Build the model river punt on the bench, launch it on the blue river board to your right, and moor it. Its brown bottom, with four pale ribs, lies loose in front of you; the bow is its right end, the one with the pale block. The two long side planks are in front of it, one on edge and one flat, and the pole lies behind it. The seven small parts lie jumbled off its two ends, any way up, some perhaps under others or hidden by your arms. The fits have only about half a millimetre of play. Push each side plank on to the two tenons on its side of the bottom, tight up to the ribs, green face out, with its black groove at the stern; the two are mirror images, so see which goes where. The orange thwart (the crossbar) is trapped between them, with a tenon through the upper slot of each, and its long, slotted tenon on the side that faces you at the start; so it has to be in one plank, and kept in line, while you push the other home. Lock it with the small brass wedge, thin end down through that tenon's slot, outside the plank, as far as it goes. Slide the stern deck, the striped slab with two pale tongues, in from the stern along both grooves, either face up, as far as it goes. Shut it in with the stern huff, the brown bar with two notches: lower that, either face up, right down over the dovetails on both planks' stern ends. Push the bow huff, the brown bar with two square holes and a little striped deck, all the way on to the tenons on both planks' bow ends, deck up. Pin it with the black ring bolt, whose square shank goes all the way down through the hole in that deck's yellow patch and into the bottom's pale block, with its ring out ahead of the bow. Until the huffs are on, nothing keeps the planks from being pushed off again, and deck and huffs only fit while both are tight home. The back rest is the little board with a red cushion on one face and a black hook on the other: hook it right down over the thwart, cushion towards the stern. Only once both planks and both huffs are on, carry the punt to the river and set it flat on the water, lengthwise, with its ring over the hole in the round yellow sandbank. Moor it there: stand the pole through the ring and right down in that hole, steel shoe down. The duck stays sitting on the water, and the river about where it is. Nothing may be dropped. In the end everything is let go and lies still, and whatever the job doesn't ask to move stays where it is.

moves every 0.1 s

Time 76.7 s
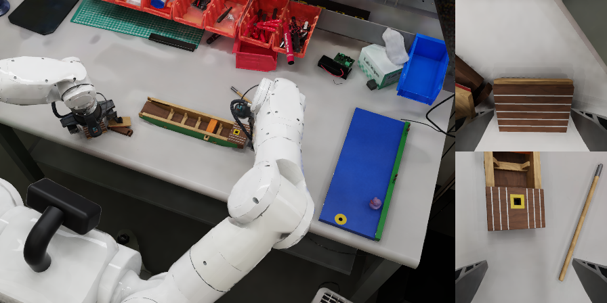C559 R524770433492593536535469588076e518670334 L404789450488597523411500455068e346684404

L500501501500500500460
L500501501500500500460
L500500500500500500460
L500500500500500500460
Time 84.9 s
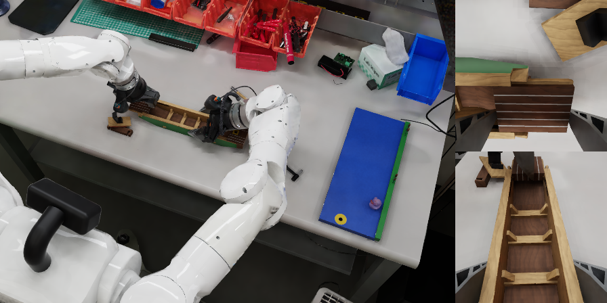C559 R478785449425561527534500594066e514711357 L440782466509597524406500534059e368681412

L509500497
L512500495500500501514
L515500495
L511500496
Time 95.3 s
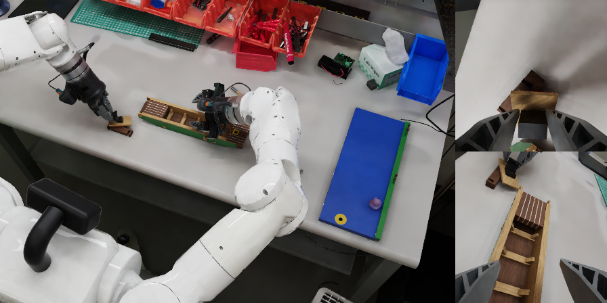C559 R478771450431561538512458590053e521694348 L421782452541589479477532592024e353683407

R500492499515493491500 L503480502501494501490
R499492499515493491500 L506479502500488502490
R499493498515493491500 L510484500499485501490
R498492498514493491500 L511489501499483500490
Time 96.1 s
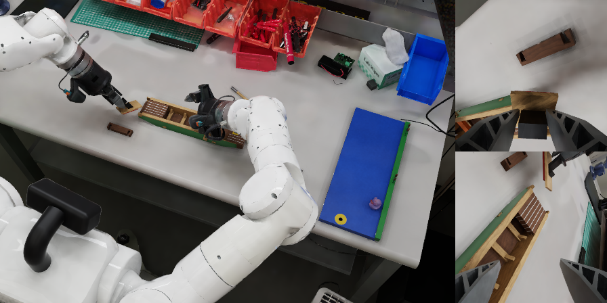C559 R476766449440561551476425561053e523683340 L430769455546589496438535571024e349675401

R496494498513493489500 L509497500496482501490
R496493498513493489500 L510496500495482500490e516480495
R496494498513493489500 L511495502494483500490e521477494
R495494498513493489500 L508496502494483501490
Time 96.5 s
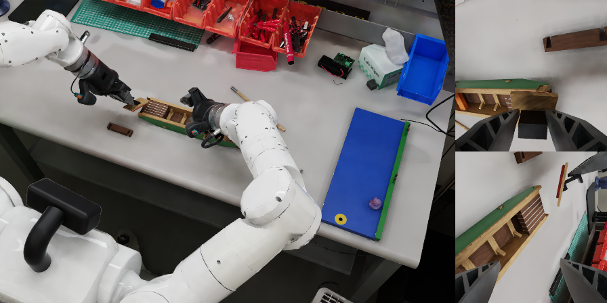C559 R474764449444560557457420543053e523680336 L436767455547588501423541549024e355668399

R495494497513493489500 L509496503494482501490
R495494497513493488500 L510496502492483501490
R495494497512493488500 L510496502491484501490
R493494497512493488500 L509496504491484501490
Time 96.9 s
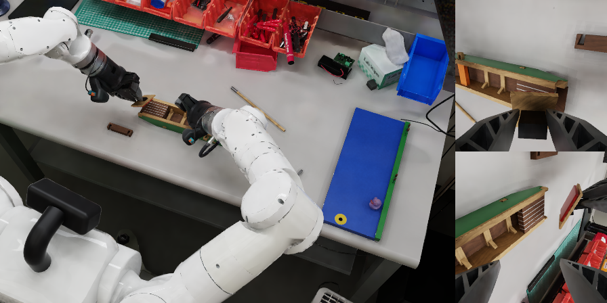C559 R472762448449559563440423523053e523677334 L442764456547588501414546524024e364662397

R494494497512493487500 L509496503490484502490
R494495496511493487500 L509496503490484503490
R494495497511493487500 L509496504490485504490
R493495497511493487500 L508496504489485504490
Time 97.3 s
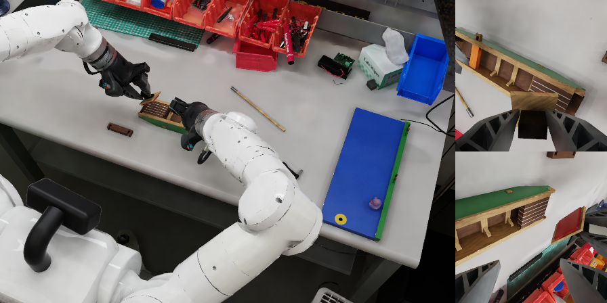C559 R470760447453558567426433507053e522675332 L446762456546589499411545499024e375659397

R492496497511493486500 L508496505489486504490e520504506
R493496497511493486500 L509495505489486504490e514507508
R493496496510493486500 L513493503488486504490
R494496496510494485500 L513493502488486505490
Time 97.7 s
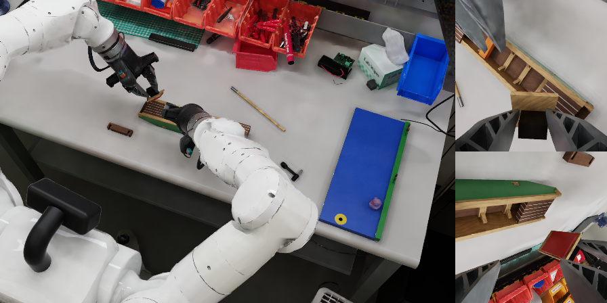C559 R467758446459555573413452488053e519670332 L451759457541591491412537470024e384661399

R493496497509494485500 L514497498490487505490e512509508
R493497496509493485500 L516500492491489505490e508508507
R496498498505496491500 L512500492494495502490
R496499497505496490500 L504500498
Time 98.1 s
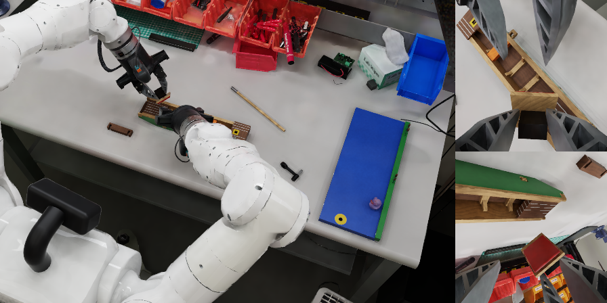C559 R465757446463554575408467478053e516667333 L457759455538591486415529456024e388663402

R495497498508495486500
R493497496509494484500e487490502
R493497496508494484500e486490502
R493496497508494484500
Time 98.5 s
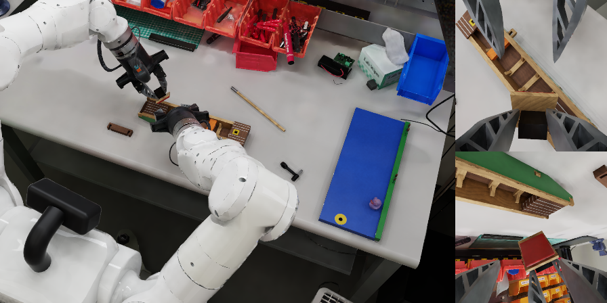C559 R463756445469552580406493468053e510662334 L456759455538592486415528456024e388664402

R493496497508494484500
R493497497507494483500
R494497497507494483500
R495497498505496490500
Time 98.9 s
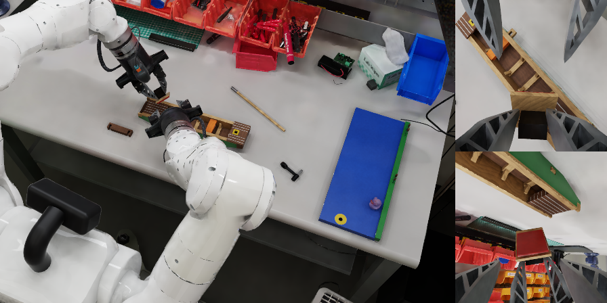C559 R461754444474549583409517461053e502658336 L456759455538592486415528456024e388664402

R497501500502498493500
R497502504503498493500
R495502505504497491500
R496502503502498494500
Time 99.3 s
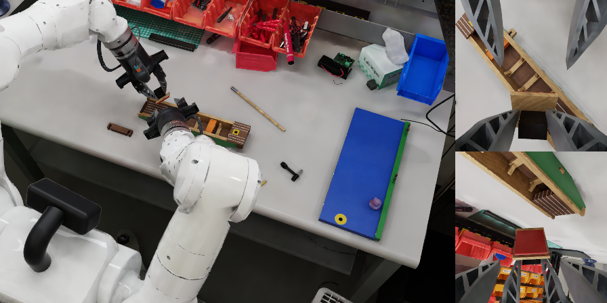C559 R460755445476548584413528460053e497657338 L456759455538592486415528456024e388664402

R498502501
hold
hold
hold
R498503507
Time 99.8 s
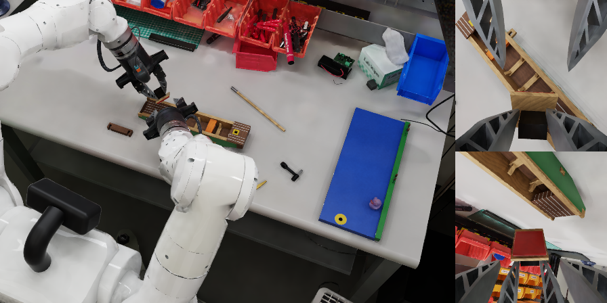C559 R459755446477549584413529459053e496657339 L456759455538592486415528456024e388664402

R497506512
R496507510
R497506508
R497505507
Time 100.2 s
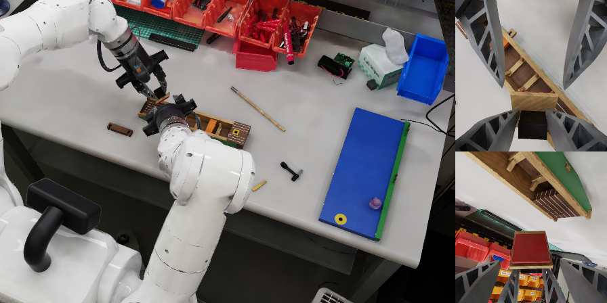C559 R458757450477548584414529459053e495659342 L456759455538592486415528456024e388664402

R497505507
R497505506
R498504505
R498503504
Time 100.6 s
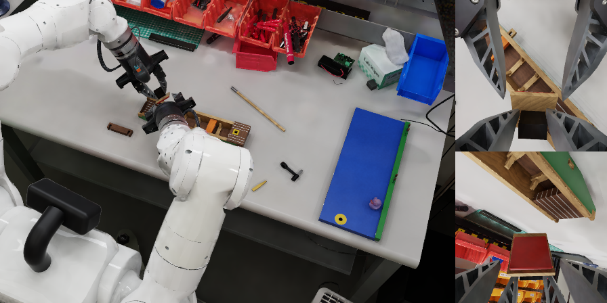C559 R458758452477548584414529459053e495661344 L456759455538592486415528456024e388664402

R498503504
R499502503
R499502502
hold
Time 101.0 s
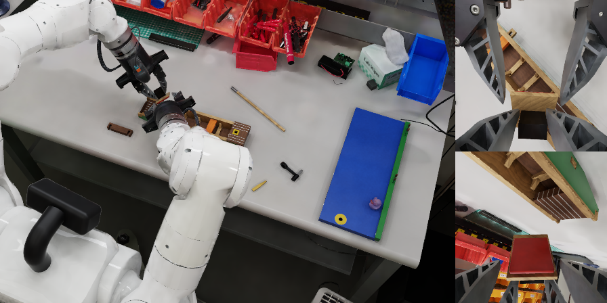C559 R457759454477548584414529459053e495661345 L456759455538592486415528456024e388664402

hold
R499500499499500500460
R499500499499500500460
R500499500500500500460
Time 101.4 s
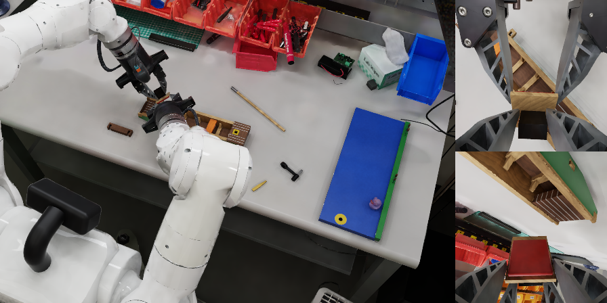C559 R457759453477549584414529459042e494661345 L456759455538592486415528456024e388664402

R499499500500500500460
R499499500500500500460
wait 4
L500500500500499500514
L500500500500499500509
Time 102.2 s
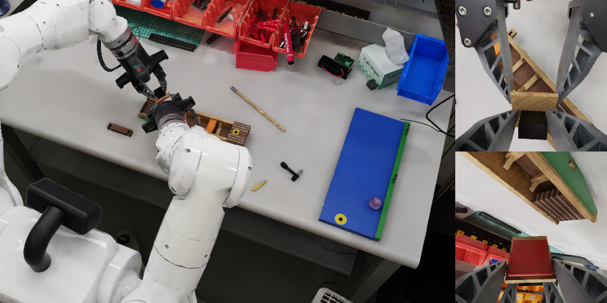C559 R457759453477549584413529459042e494661345 L456759455538592486415528456024e388663402

L500500500500500500507
R502502500
R502502500
R502502500
R502502500
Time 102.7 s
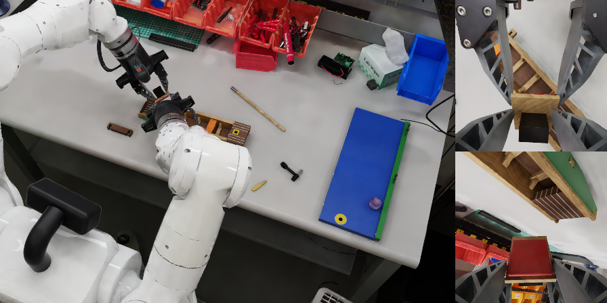C559 R457759453477549584413529459042e494661345 L456759455538592486415528456032e388663402

hold
hold
hold
L495489502
L490478503
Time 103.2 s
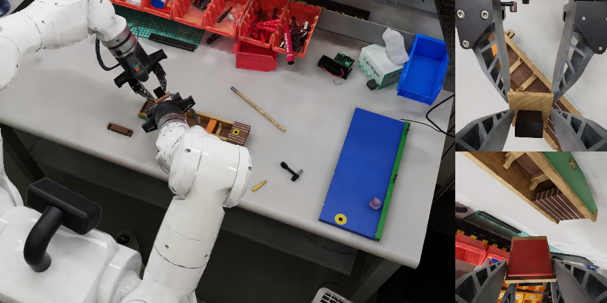C559 R457759453477549584413529459042e494661345 L455756455537592486415528456032e387663401

L481487510506498501500
L473504514511498502500
L472512508509498502500
R502500497499501502490 L474516507508498502500e483492492
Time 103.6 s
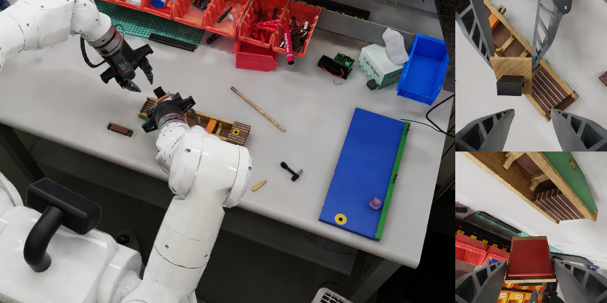C559 R457759453477549584413529459042e495661345 L445757461535594499415532458032e382658397

R504500494498502504490 L475521509510498502500e483494493
R505499493497503505490 L477523507509498502500
R506499495496504508490 L476523506509498502500
R505499497494504510490 L475524508511498503500
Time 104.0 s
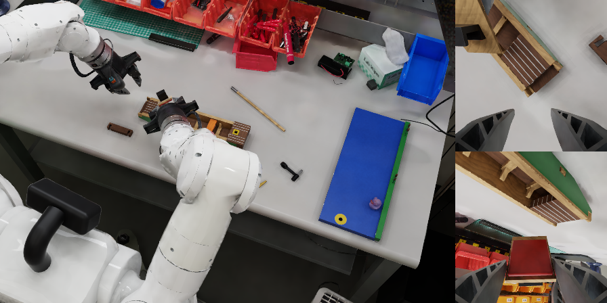C559 R459760451476552582410519461042e499661343 L435766466532594515415535460032e377656394

R505500499494505510490 L476523506510498503500
R506498500494506512490 L487513501504499501500
R506499499492507514490 L496504498
R508499500491508514490
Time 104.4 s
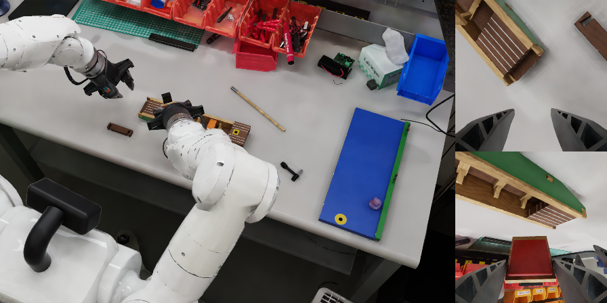C559 R462761450474557578405499469042e505663340 L430770466530593520415536461032e376656393

R507498501491508514490
R507498500491509514490
R508498500491509514490
R507498500490509514490
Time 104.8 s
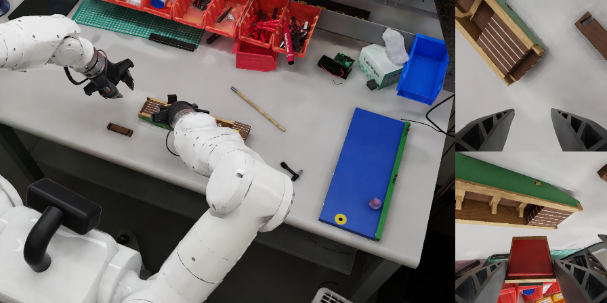C559 R465761449472562573404480480042e510665338 L430770466530593520415536461032e376656393

R508498501490509513490
R507497501491509513490
R507498501491510513490
R507498500490510512490
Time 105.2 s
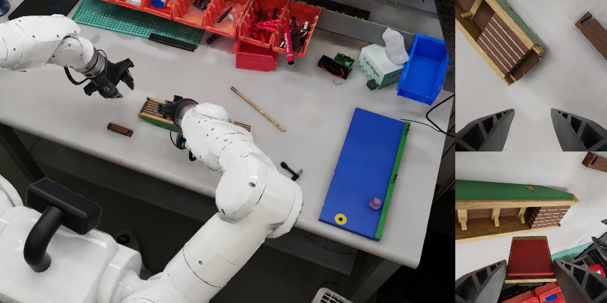C559 R468761449469568566409458500042e514668336 L430770467530593520415536461032e376656393

R508498500490510512490
R508497501490511511490
R508499501490511511490
R507498501490510511490
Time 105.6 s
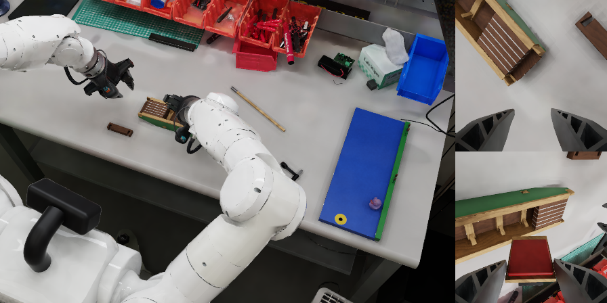C559 R471761448467573560418446520042e515669336 L430770466530593520415536461032e376656393

R508499500490511511490
R508498500490512510490
R507499499489511510490
R508498500489511509490
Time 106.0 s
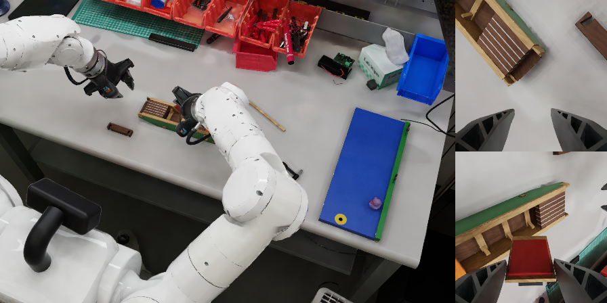C559 R474761448465576555430440539042e516670336 L430770466530593520415536461032e376656393

R508499501489512509490
R506499500489511509490
R506500500489511509490
R507500500489512508490
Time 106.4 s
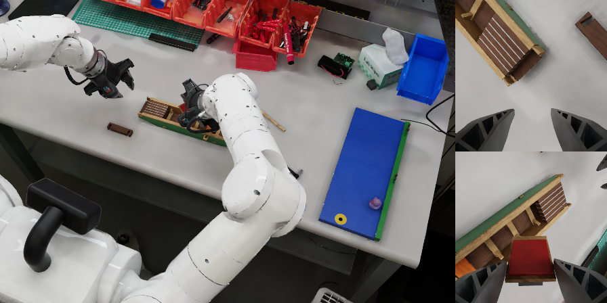C559 R478762447464581547449441562041e516672339 L430770466530593520415536461032e376656393

R506500500489512508490
R506500500489512507490
R506501500489512507490
R506501500489512507490
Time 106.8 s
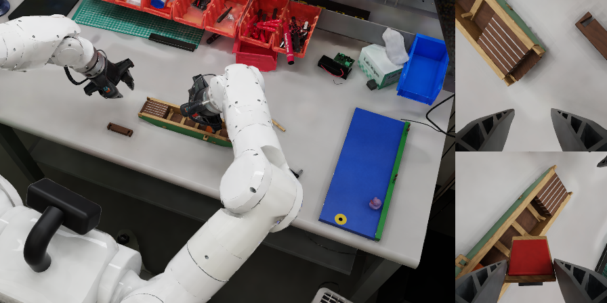C559 R480762447463583541465447577041e515673341 L430770466530593520415536461032e376656393

R506501500489513507490
R506502500488513507490
R505502499488512506490
R505502500489513506490
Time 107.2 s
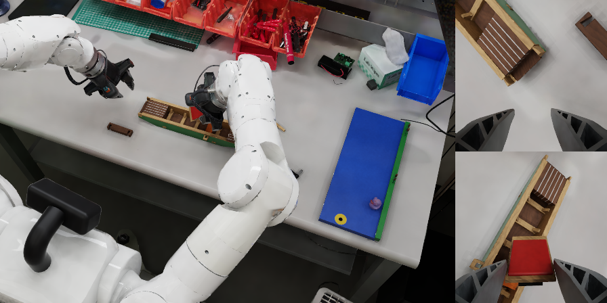C559 R484763446462587532488461591041e514677345 L430770466530593520415536461032e376656393

R504502500489513506490
R505504499488513505490
R505504499488513505490
R504504500488513505490
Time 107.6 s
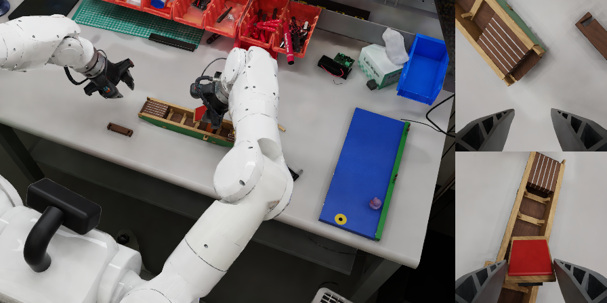C559 R487764445461588526506475597041e512680349 L430770466530593520415536461032e376656393

R504505500488513504490
R503506500488513504490
R503507499488513504490
R502510500492509503490
